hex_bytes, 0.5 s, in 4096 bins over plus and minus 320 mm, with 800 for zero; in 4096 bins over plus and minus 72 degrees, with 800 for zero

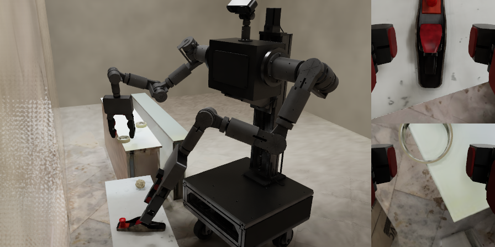R -412 808 1996, 3 97 22, 100 -1 -9, 106. L -155 781 1123, -50 87 1, 6 2 100, 106. Base. Camera 1357, 0 34 94, 100 0 0

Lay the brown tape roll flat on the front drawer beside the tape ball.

8DF7EB82881284281500F7FF7FF8008008008000018008007F7
